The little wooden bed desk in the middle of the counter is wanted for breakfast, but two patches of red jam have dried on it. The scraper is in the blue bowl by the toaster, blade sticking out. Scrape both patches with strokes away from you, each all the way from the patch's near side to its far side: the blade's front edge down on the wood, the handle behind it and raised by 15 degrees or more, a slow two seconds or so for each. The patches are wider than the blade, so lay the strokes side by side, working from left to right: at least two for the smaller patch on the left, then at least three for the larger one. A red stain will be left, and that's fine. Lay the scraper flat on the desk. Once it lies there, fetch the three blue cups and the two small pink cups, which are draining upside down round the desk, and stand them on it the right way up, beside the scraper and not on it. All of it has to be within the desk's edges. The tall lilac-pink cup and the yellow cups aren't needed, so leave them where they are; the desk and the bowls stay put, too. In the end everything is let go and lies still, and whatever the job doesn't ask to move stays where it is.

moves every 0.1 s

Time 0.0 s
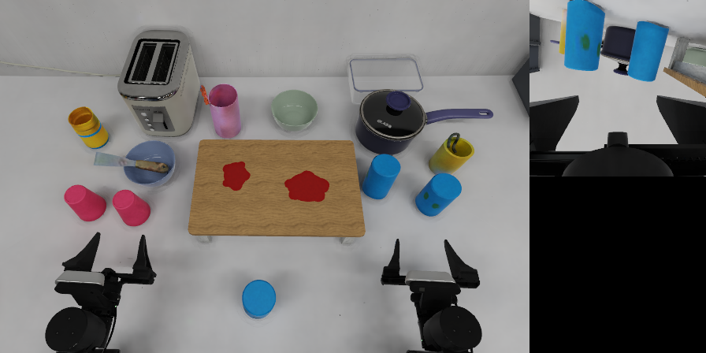C562 R581669302511512599403521508088 L426662304505505600400498505088

L495498504495496495460
L491496507489492490460
L488492510488489487471
L488494511488488487490
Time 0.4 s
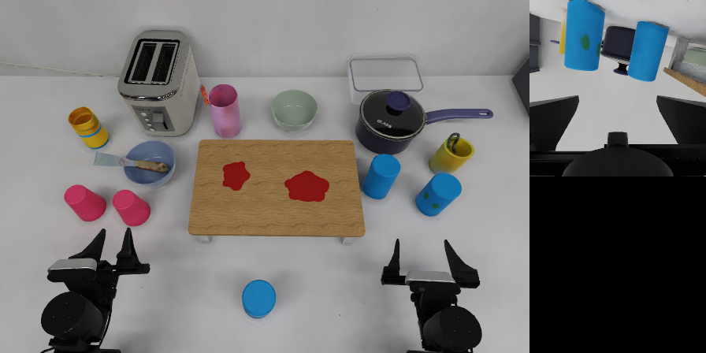C562 R581669302511512599403521508088 L423661307499515599400507498049

L490497513487487487500
L491496514487487486500
L491496516487486486500
L492498516487486486500
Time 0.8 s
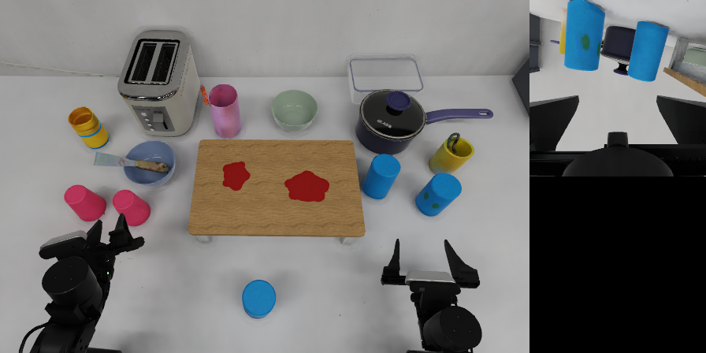C562 R581669302511512599403521508088 L420659313487536592405523477048

L493499517487486487500
L494499517488486487500
L496500517488486487500
L497501517488486487500
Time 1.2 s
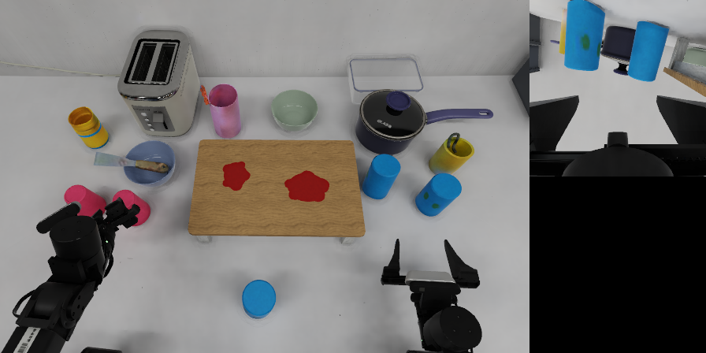C562 R581669302511512599403521508088 L418659320480553582415533458048

L497502518487485488500
L497502518487485488500
L498503518487484488500
L498504517487484489500
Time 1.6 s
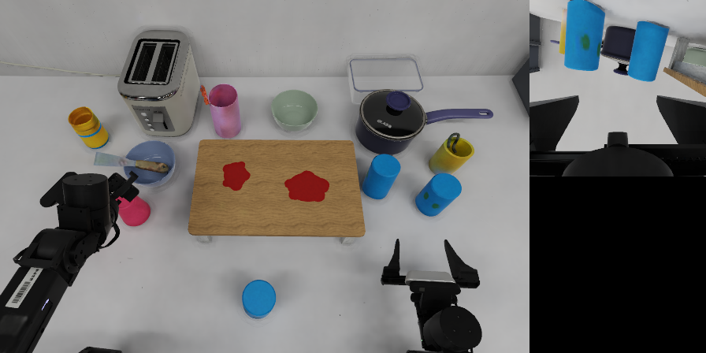C562 R581669302511512599403521508088 L418659328476569568430536438048

L498504517488484489500
L498504517487484489500
L499505517487484489500
L500507516487484489500
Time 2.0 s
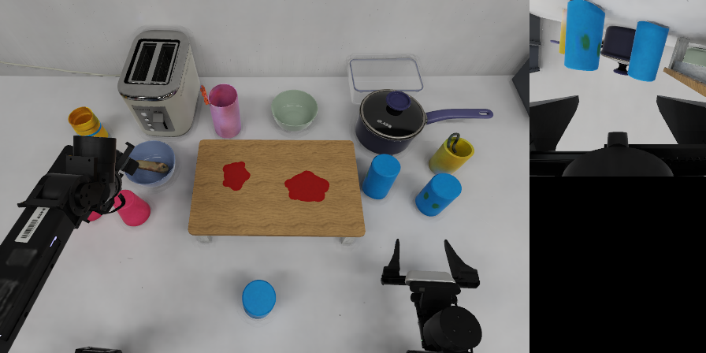C562 R581669302511512599403521508088 L418660335475580554446535423048

L500508515486484489500
L501508515486484489500
L501510515486484489500
L501512514486484489500
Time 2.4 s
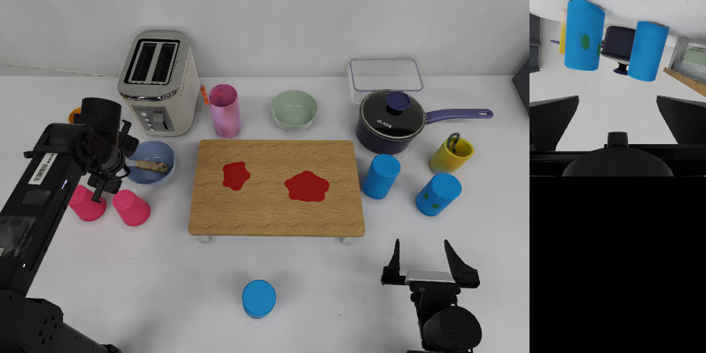C562 R581669302511512599403521508088 L419661343479590537467529410048

L501514514486484489500
L501515514486484489500
L500521514485483489500
L500524512486484490500
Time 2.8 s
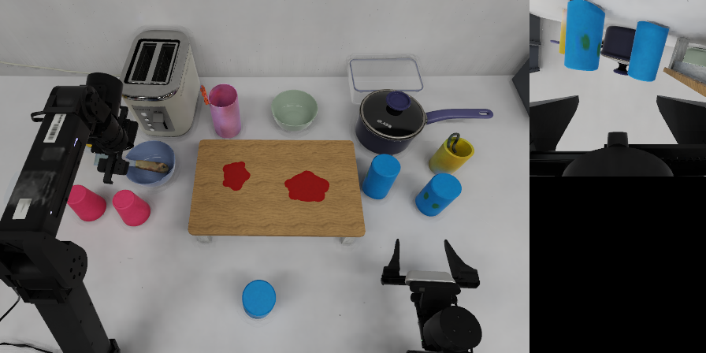C562 R581669302511512599403521508088 L419665352487597521489520403048

L500520505489489493500
L500517502493494496500
L498515503495497499500
L497517504496498500500
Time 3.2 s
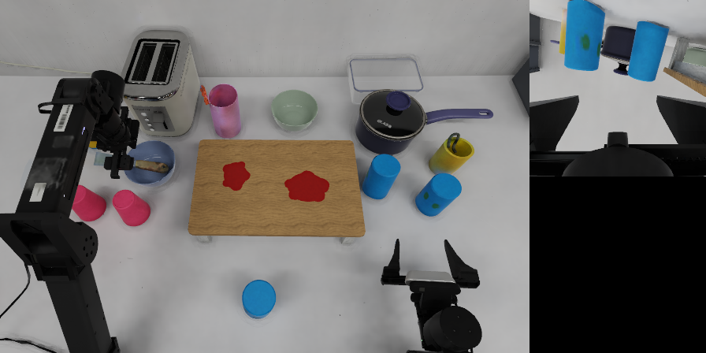C562 R581669302511512599403521508088 L419671355493599512501512401048

L498516503496498500500
L498513503497499500500
L498512502497499500500
L498512502497499500500
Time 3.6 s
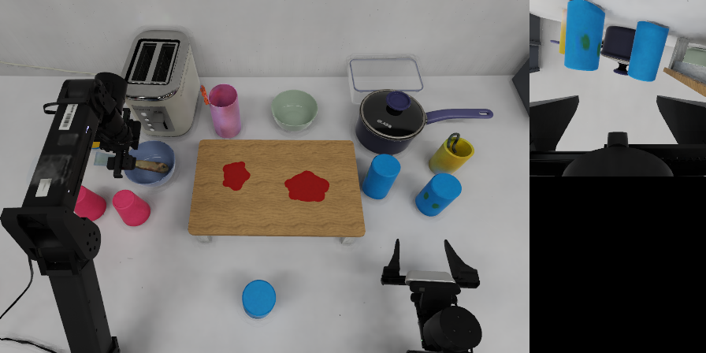C562 R581669302511512599403521508088 L419674357494599511502511401048

L498512502497499500500
L498512502497499500500
L498510500497499500500
L498507499
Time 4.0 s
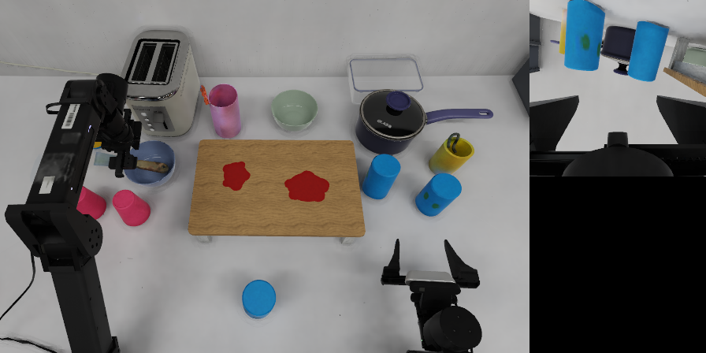C562 R581669302511512599403521508088 L418676358495599510503510401048

L499506498
L499505498497499501500
L499506497497499501500
L499506496497500501500
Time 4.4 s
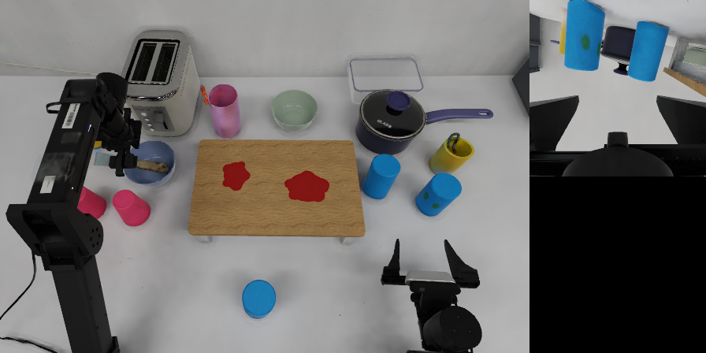C562 R581669302511512599403521508088 L418677359495599510503510401048

L499505497
L499503498
L499502499
hold
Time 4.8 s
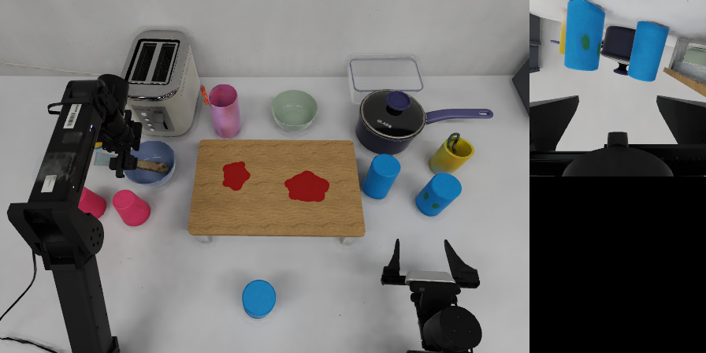C562 R581669302511512599403521508088 L418678358494599508503509400048

hold
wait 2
L499510504
L498521508
L498526508
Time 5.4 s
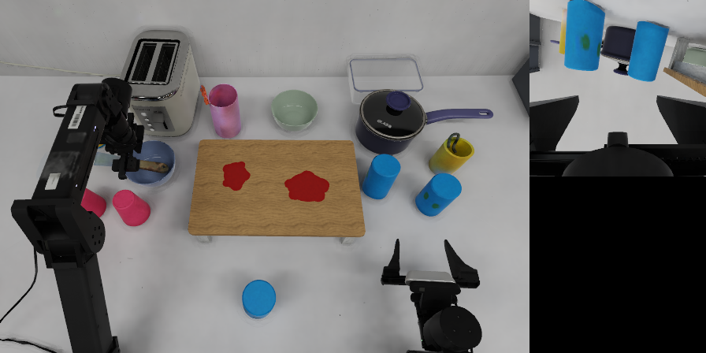C562 R581669302511512599403521508088 L418683359494600507503507400048

L498524506
L497517505
L497514504
L497508503501500500460
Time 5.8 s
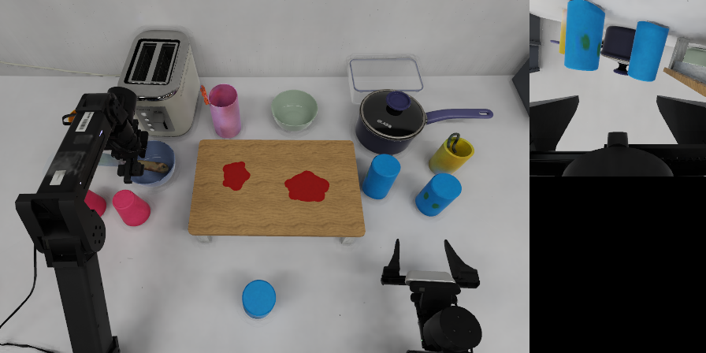C562 R581669302511512599403521508088 L417689360494600507503507400041

L498503501501500500460
L499500501501500500467
L499500501500500500477
L498500500500500500477
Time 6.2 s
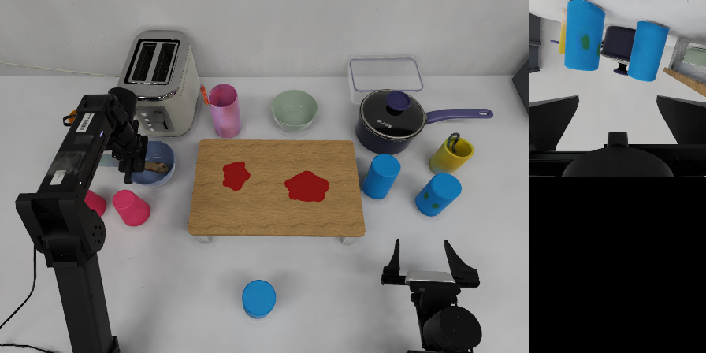C562 R581669302511512599403521508088 L417690360494600507503508400024

L499500501500500500477
R492496499499497499463 L499491500
R484493499498495498463 L500482499
R477490497498493498477 L501473495
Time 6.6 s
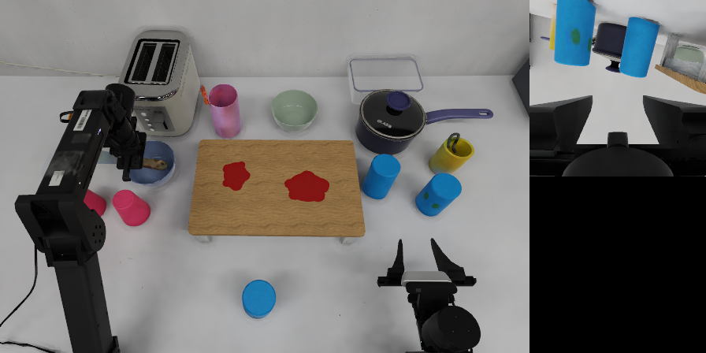C562 R576667302506513599403522503055 L417686360494599508504508400024

R477490496497493497495 L503469491
R477490494496493497500 L505465485
R477490493496492497500 L507462482
R487494495498496498500 L505474487
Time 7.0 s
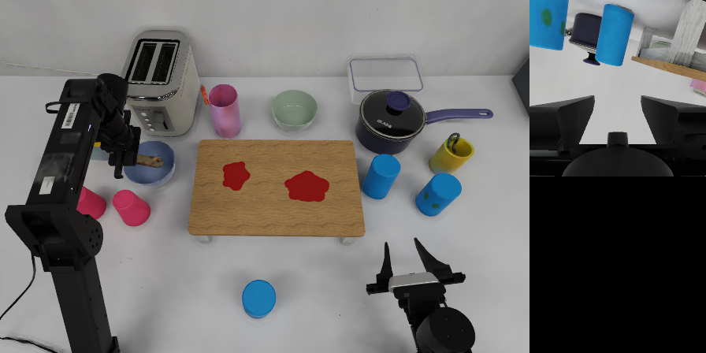C562 R568663300496517599404525492053 L418676356494600508503508400024

R489496496498497498500 L512480486501503497490
R487495495498496498500 L520480483501507495490
R485493494498495499500 L525477483502508493490
R486493494498495499500 L529479483501510492490
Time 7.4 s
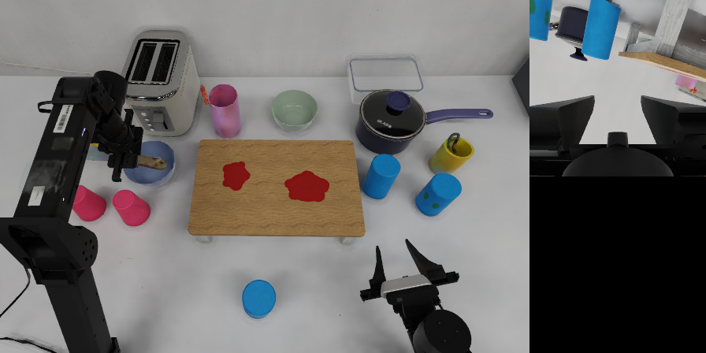C562 R561661298489519597405528484053 L425668350499600509496509400024

R486494493498495499500 L531483480500511491490
R485493493498495499500 L534482478501512491490
R485493493498495498500 L536483479502512490490
R485493492498495498500 L536486480502512490490
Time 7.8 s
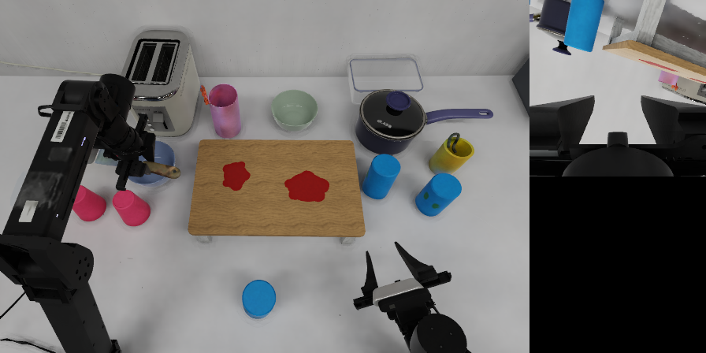C562 R556658295482522596408530476053 L435663343509599509485510402024

R486493492498495499500 L536489481501512491490
R486494492498495499500 L537491482501512491490
R485493492498495499500 L538492482502512490490
R485493491498495498500 L537492482502512490490
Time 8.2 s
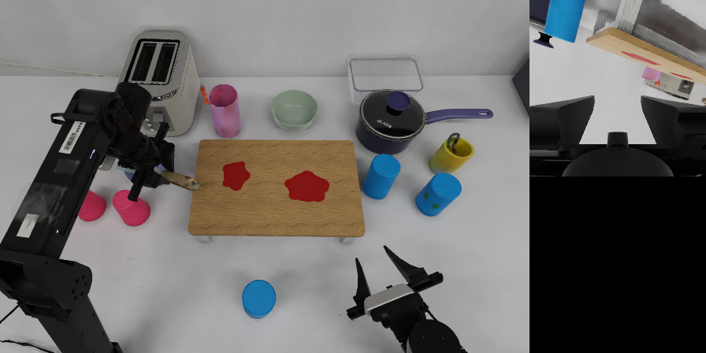C562 R548655291473525593411532466053 L449660335521597506470512405024

R485493491498495499500 L538492482502512490490
R484493491498495499500 L538493481502512490490
R483493490498495499500 L538494481502512490490
R483493489498495498500 L538493481502512490490
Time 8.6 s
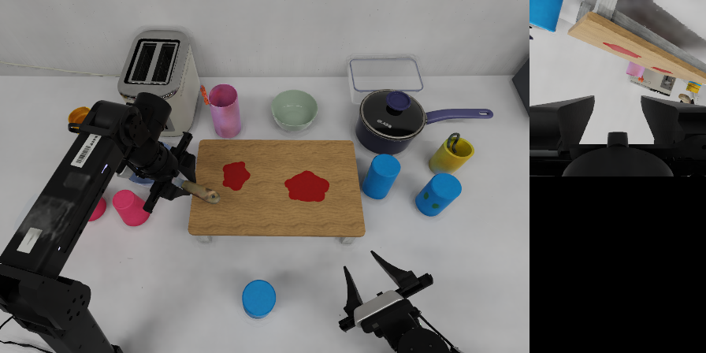C562 R542653288467528590415533459053 L460659328530595503460516410024

R483493489498495498500 L538493481502512490490
R483493490498495499500 L538493480502512490490
R482494490499496499500 L538493480502512489490
R481494490499496499500 L538493480502512489490
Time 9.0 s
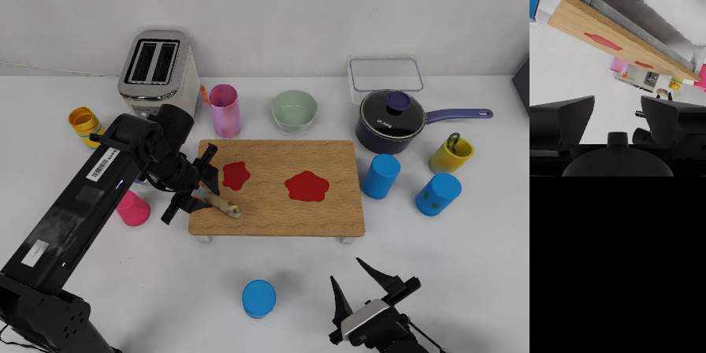C562 R535650284460531586420535451053 L473659321540592499449521417024

R482494491499496499500 L538493480502512489490
R481494493499497499500 L538493480502512489490
R480496494499498499500 L538493479502512489490
R480497495499498499500 L537493479502512489490
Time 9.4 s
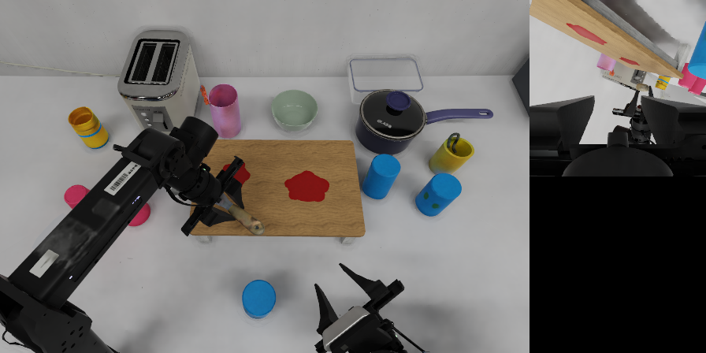C562 R526649280456534583425537445053 L488658312549587493439529427024

R481496499 L537492478502512489490
R482496503500499500500 L535492479502511489490
R483497504 L532492481501510489490
R487498502 L524492487501508491490
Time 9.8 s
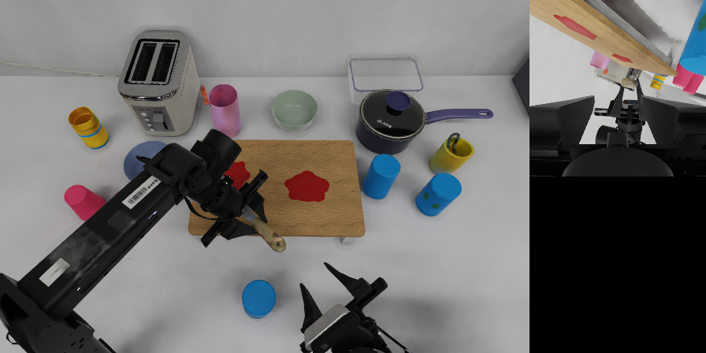C562 R520649281455535583426538444053 L499658305556582487433536435024

R492499503 L520492489501507493490
R496499504 L518494490501506494490
R497500505 L517494490501506494490
R497501504 L515494492501505494490
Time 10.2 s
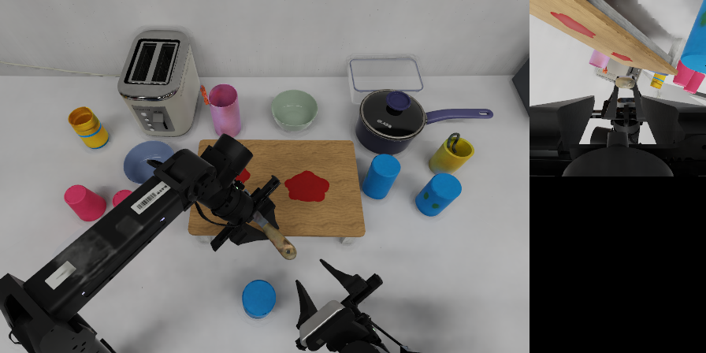C562 R519649282455534583426537444053 L504657302559579485431540440024

R497501503 L512495493500504494490
R497501502 L511495493500504495490
R497501502 L511494494500503495490
R497501502 L511494493500504495490
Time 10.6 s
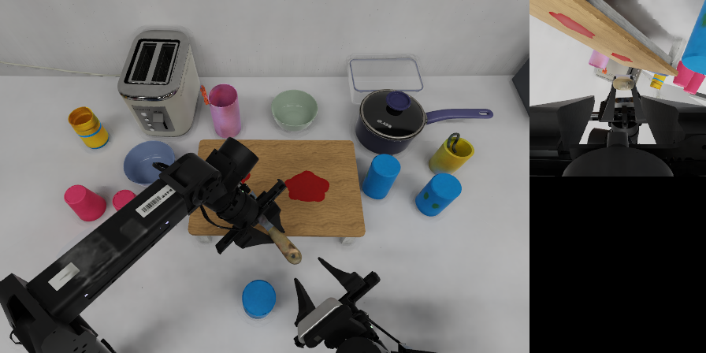C562 R518649283455534583426538444053 L506657301560578483430541442024

R498500502 L511494494500504495490
R498500502 L508495495500503496490
L506495497500502496490
L505494498500501497490
